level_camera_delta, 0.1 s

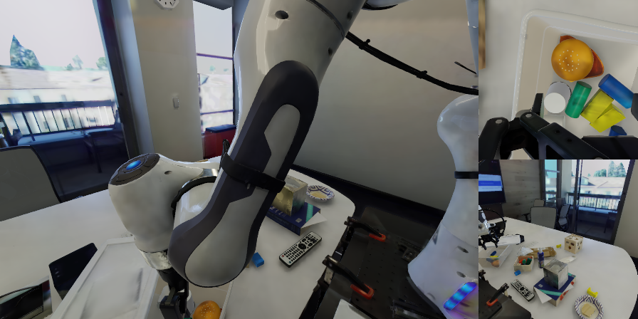R -107 442 291, 11 98 17, -6 17 -98, 87. Camera 590, 0 37 93, 100 0 0

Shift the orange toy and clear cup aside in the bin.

R501502499500488501501
